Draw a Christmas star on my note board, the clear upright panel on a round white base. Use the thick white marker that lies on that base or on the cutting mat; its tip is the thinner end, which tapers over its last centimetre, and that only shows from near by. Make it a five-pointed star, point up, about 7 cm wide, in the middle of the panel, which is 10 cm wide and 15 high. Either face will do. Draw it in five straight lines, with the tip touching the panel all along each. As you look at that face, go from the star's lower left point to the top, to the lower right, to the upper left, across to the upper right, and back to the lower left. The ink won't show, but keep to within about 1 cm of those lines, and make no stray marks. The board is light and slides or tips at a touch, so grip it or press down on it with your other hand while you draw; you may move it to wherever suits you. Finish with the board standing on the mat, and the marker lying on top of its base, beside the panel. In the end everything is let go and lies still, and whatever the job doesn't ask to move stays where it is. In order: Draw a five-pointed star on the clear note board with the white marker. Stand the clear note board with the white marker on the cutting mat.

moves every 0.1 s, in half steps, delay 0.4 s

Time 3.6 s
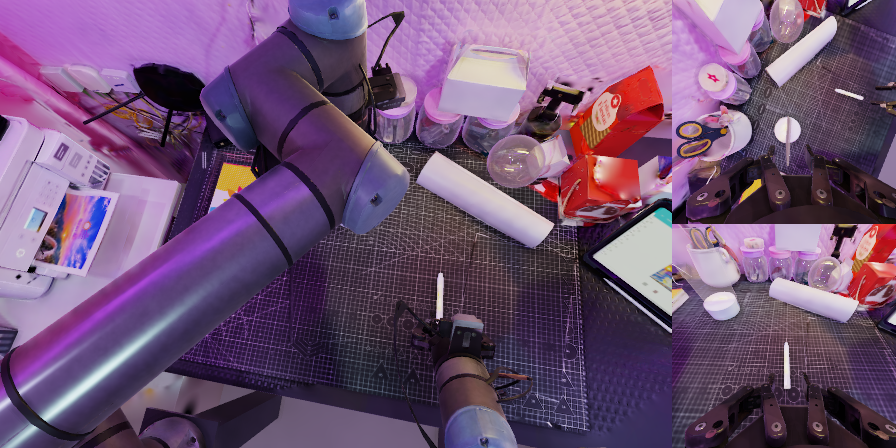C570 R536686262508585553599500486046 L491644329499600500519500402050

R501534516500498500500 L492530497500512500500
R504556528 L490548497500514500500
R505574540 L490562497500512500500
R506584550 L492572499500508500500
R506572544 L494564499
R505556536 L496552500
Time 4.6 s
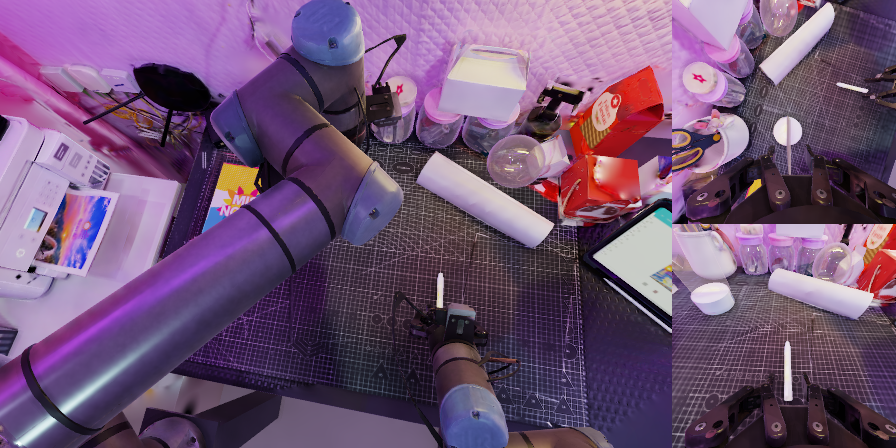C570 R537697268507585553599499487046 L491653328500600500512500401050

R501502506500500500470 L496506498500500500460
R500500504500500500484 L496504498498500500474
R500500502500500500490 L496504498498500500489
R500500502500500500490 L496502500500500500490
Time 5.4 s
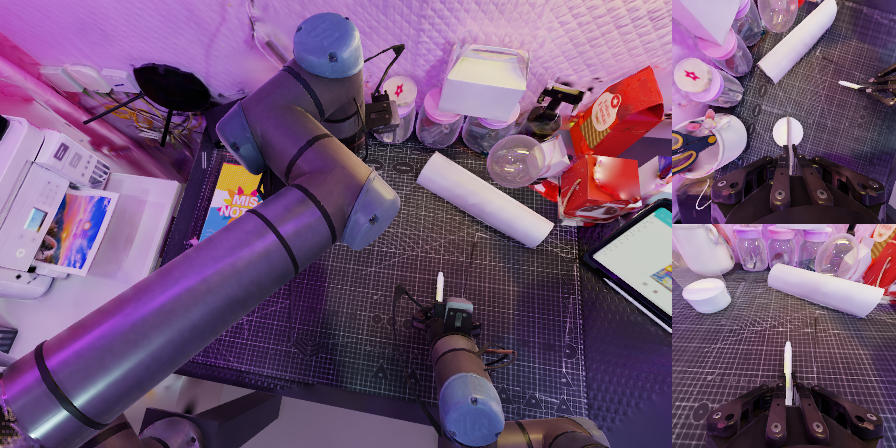C570 R537700270507585553599500487011 L490657328500600500512500401006

R483424493502484524490 L488466479498486500495
R471410486503474538490 L485456465498478498495
R454410478501458562490 L475450446498466498495
R440412473499446580490 L468452426498456498495
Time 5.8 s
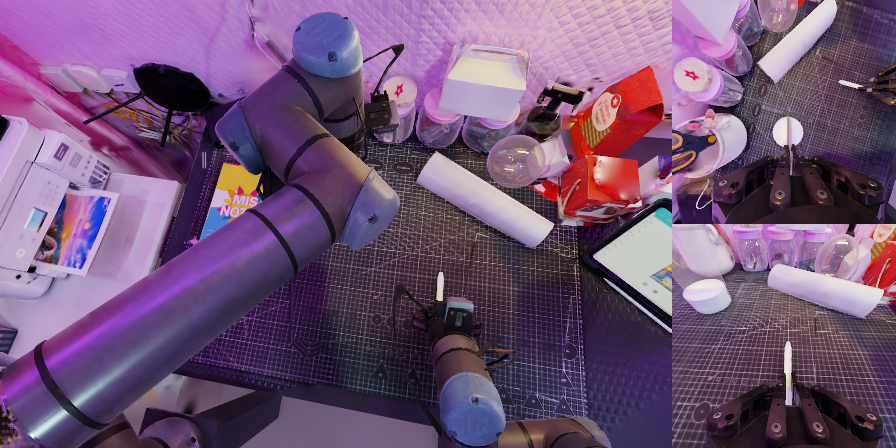C570 R537699270506585552599500487011 L490657328500600500512500401005

R429416472494438593490 L461450415496450498495
R421416472489434603490 L458450407496444498495
R418414477483434606490 L456450403496442498495
R418408485475434608490 L456450401496442498495
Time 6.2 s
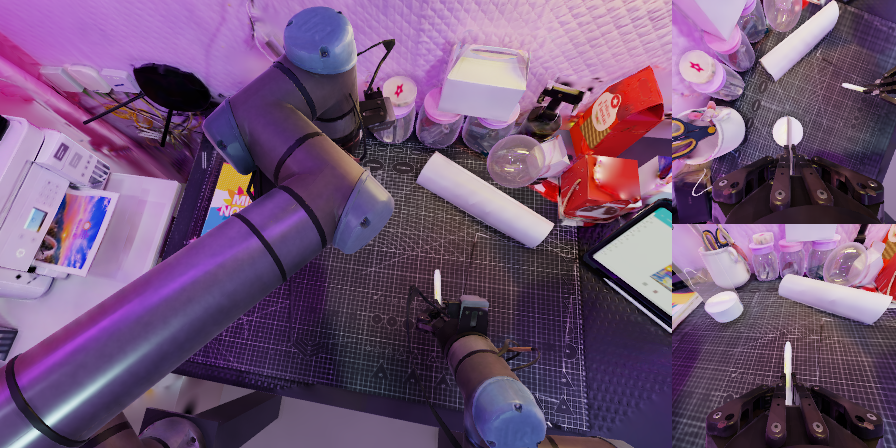C570 R534690269489585552599515497010 L488652325500600499520499402005

R417406487465434607490 L454450402496440496495
R413404489457430610490 L454450402498440496495
R407402492443428609490 L454450402498440496495
R401398492433424612490 L453450400498440496495
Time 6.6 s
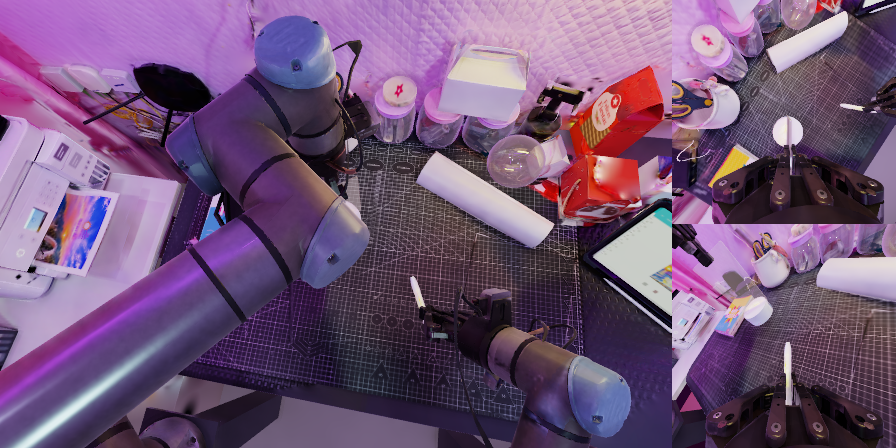C570 R525682265445575537583551520010 L483647314501600497542497409005

R393394495421420611490 L453450400498440496495
R385390498411416610490 L453452400496440496495
R380388502400414605490 L454452404498442496495
R374386507392414599490 L456454405498442496495
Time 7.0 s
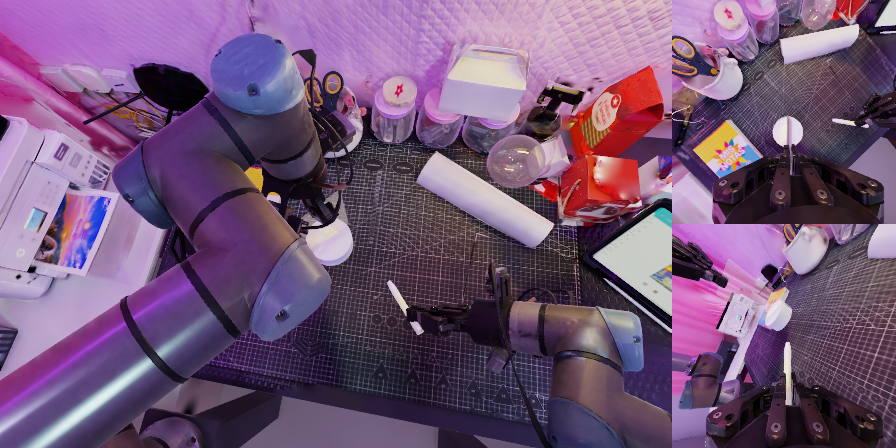C570 R517675264417554512556578528010 L477641302503600496563495422005

R382396508395420587490 L461460417498450496495
R391404511400428575490 L468464430498458496495
R411424514418442557490 L478474450498470496495
R433442514439458541490 L485482467500482498495
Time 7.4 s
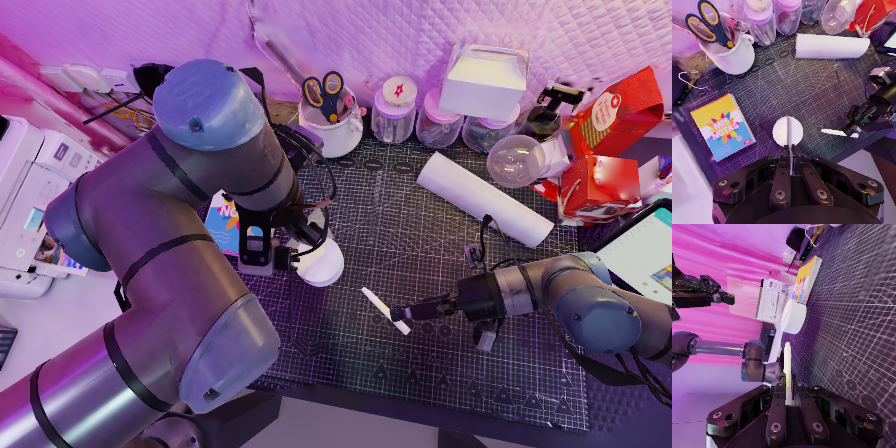C570 R508667262405525480522596518010 L471636290505600496580493441005

R457464512460474525490 L492488481500490498495
R476480506477486514490 L497492490
R488490503489492507490 L499496494
R494496501494496502490 L500496498
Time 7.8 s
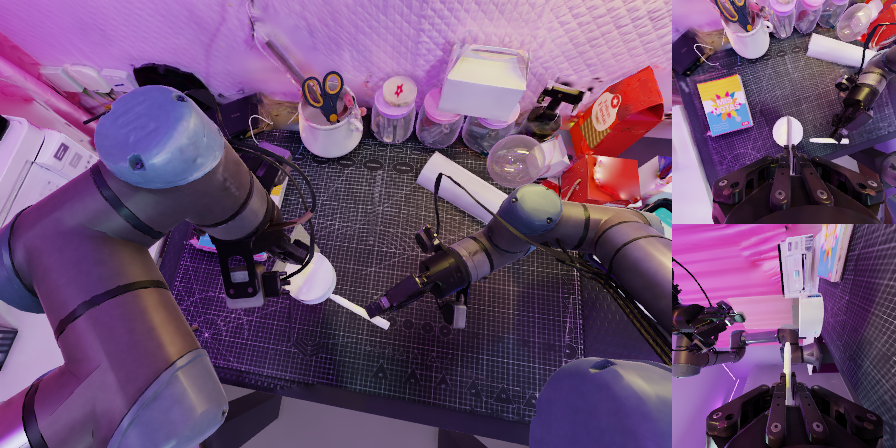C570 R497658263413488453494599486010 L467631282507600496590492456005

R496498498
hold
hold
hold
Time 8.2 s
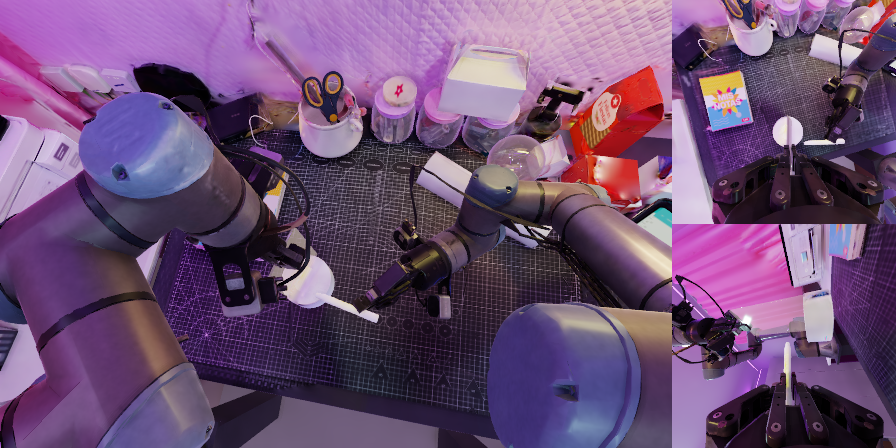C570 R493654264418474448488595472010 L466631280508600496591491459005

hold
hold
R490500505
R479500512
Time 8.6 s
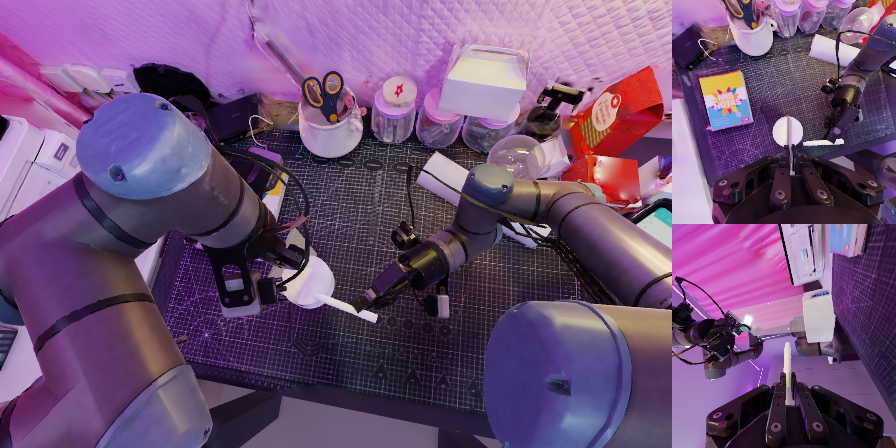C570 R493654264419473448488595471010 L466630280508600496591491459005

R452498524
R429496536500502500490
R431498534
R440498529
R457498520
R471500514
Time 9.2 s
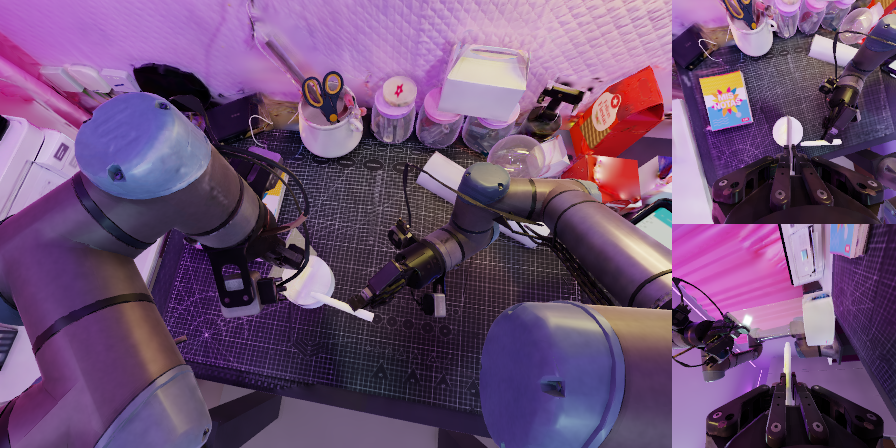C570 R490654265419474448488595471010 L466630280508600496591491459005

R483496509
R491494509
R497480510
R501468514
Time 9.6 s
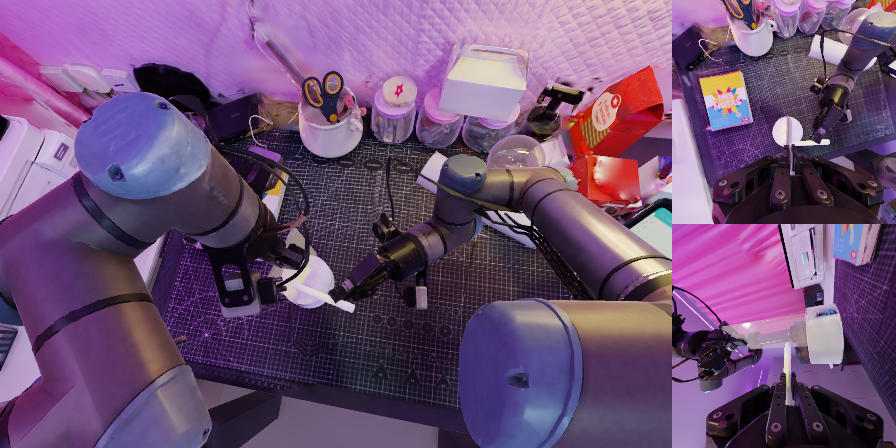C570 R483654268419474448488595471010 L466630280508600496591491459005

R505454518504502498490
R508440519508502497490
R508434521516502495490
R510430523521502490490
